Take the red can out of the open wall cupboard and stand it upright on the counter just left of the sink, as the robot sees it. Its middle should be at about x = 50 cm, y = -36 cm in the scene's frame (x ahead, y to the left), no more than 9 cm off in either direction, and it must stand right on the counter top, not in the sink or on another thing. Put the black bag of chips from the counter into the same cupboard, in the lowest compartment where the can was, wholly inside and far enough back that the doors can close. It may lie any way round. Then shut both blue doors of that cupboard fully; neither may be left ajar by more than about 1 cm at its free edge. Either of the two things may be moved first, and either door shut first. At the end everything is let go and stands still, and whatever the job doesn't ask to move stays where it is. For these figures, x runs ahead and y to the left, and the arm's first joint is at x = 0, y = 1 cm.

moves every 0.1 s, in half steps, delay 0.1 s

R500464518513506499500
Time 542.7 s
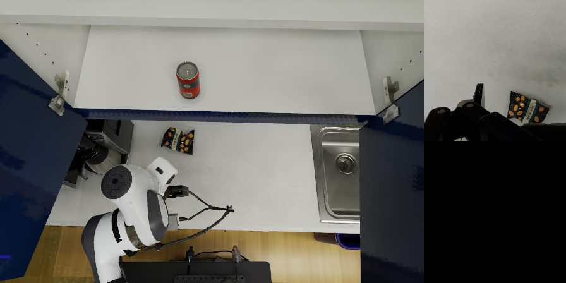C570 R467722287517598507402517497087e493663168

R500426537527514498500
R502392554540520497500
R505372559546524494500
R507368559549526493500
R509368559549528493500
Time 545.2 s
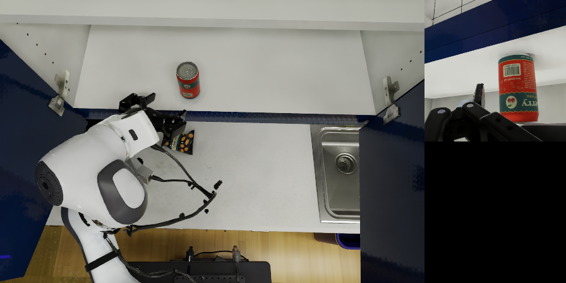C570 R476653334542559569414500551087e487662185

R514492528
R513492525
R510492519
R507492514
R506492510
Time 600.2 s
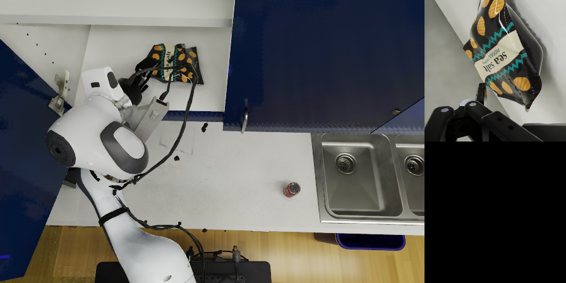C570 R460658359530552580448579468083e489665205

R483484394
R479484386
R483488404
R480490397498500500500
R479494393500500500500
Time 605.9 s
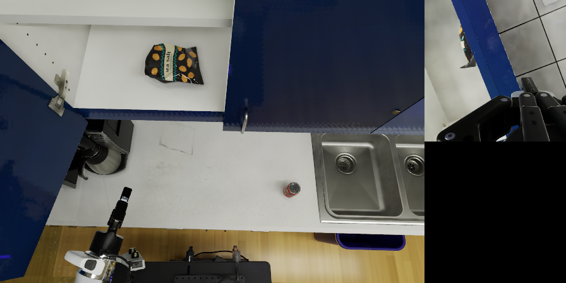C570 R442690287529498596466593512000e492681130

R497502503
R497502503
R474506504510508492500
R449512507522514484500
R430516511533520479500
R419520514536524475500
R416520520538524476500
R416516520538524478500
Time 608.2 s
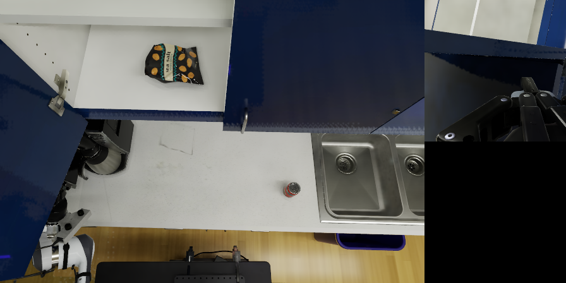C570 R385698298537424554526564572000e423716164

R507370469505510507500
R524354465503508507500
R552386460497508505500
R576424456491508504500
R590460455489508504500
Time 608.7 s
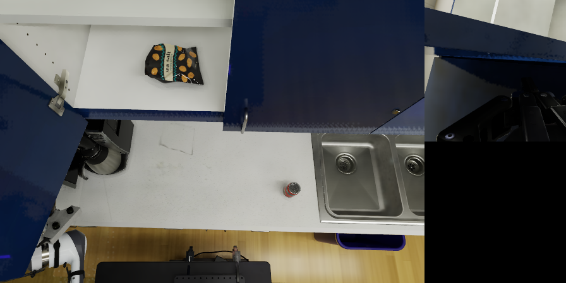C570 R387681296540422549528561574000e424713164

R598480455487508503500
R611486453487510505500
R625484456488512508500
R636484463490514508500
R639486474488514508500
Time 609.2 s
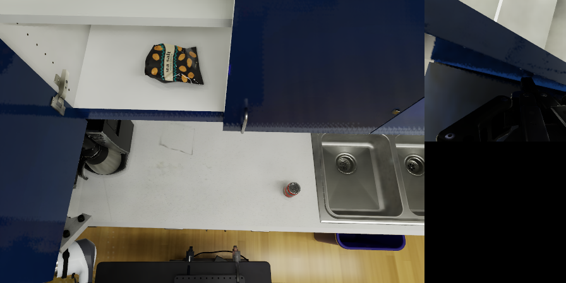C570 R399679292540424551532564570000e430707155

R633488483488512508500
R628490494488510508500
R624492503488508508500
R617494508488506508500
R613494517488506508500
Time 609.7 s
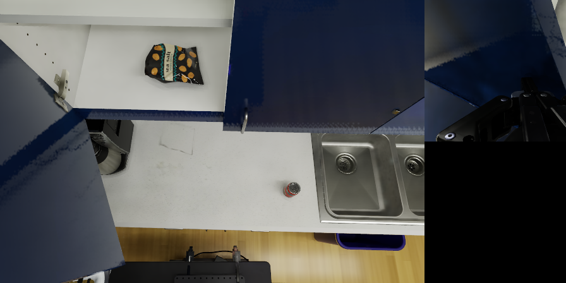C570 R419678291544426551538567564000e435702149

R611496525488506508500
R606496530490506508500
R602498539490506508500
R600498547490506508500
R593498552490506508500
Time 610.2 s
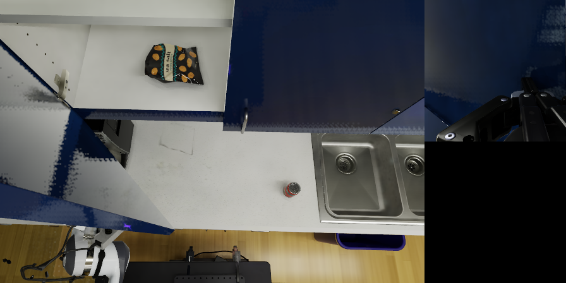C570 R435678297546429552542570558000e438698150

R591498562490508508500
R587496567490508508500
R583496568490508508500
R582496574490508508500
R577494579488510508500
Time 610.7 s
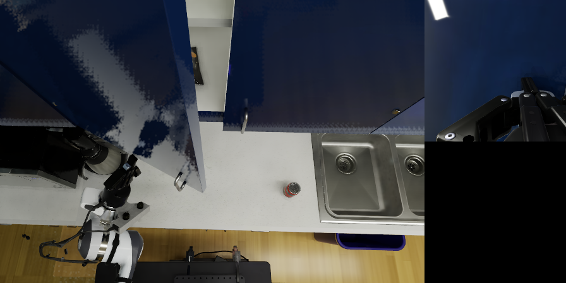C570 R449678308549431553545572552000e437695158

R566492579488510508500
R553488584492506508500
R540488585494504509500
R525490579498500508500
R517490571500498508500
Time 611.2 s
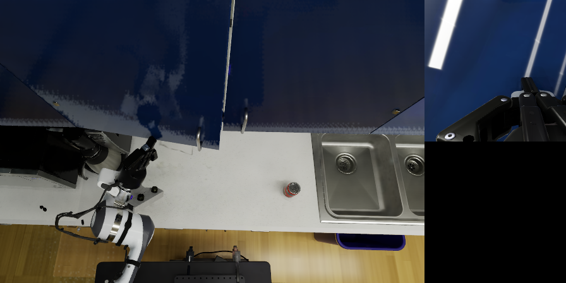C570 R460679321552434554548575545000e435692169

R507488559501498506500
R499488549501498506500
R494486536503496507500
R500500500500500500500
R500500500
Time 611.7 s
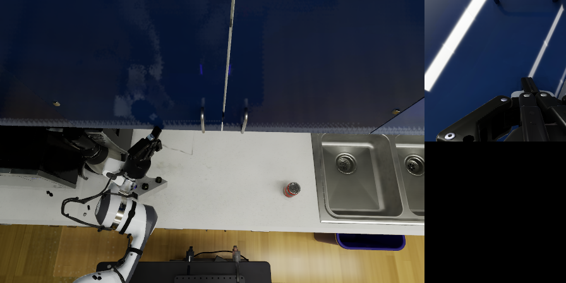C570 R463680328552434554549575544000e433692177

R500500498
hold
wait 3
R499506469500500500521
R499514440500500500521
R498518428500500500520
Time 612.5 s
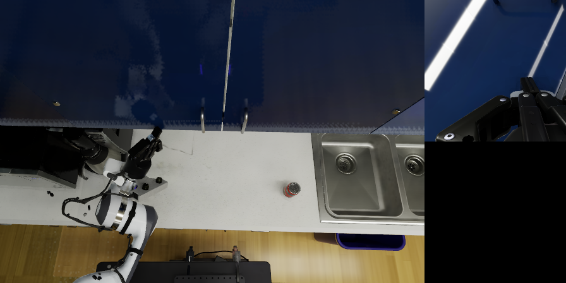C570 R463681327552434554550575544006e433693176

R504526411502500502534
R507526405505502503525
R513526405507502504523
R513516423508502502516
R515510432510502502540
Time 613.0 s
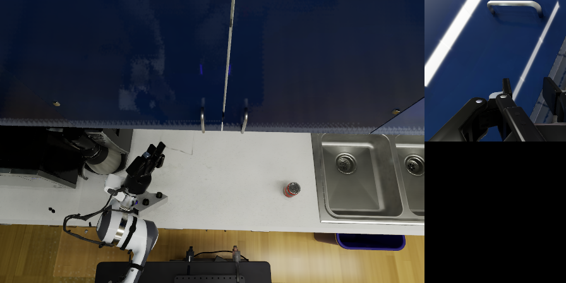C570 R462688317551436557549576542041e435693166

R516506438510504502540
R515506442509504504540
R512504445509504504532
R508504448509502504523
R507502450507502504515
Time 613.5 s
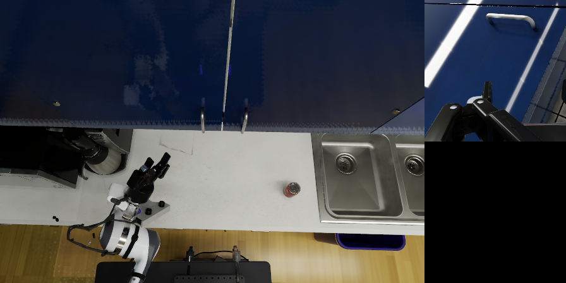C570 R463692311551435557550576542077e436694161

R507502452507502504505
R509500453508502502500
R508500455510502502500
R507496459509502504500
R506494464509502504500
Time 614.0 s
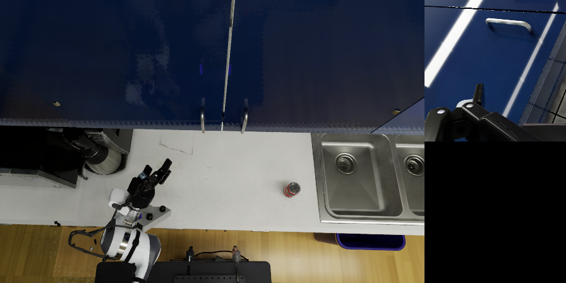C570 R464694308551435557550576542087e437694158

R503492468507502504500
R505490470507504504500
R504490472507504504500
R504490472508504502500
R504490472508504502500
R504490472508504502500
R504490472508502502500
R502490474508502502500
R502490474508502502500
R502490474507502504500
R502490474507502504500
R502490474507502504500
R502490474507502504500
R502490474507502504500
R501490478506502501500
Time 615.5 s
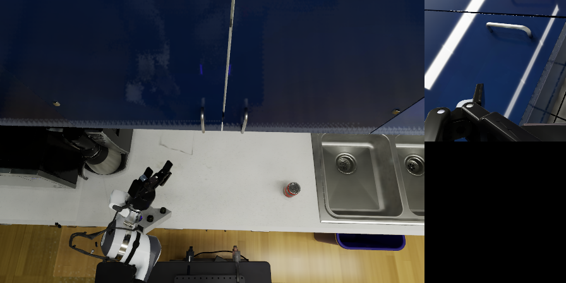C570 R464694306552435556549576543087e437695157

R502492482
R504494491
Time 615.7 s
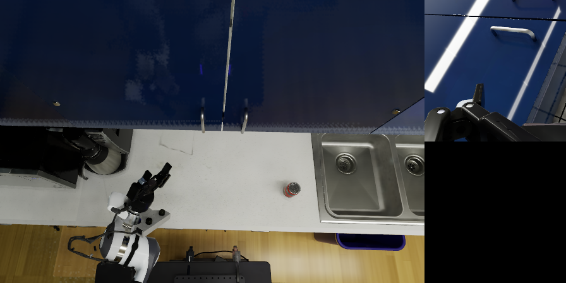C570 R464694304552434555549575544087e437695156

done
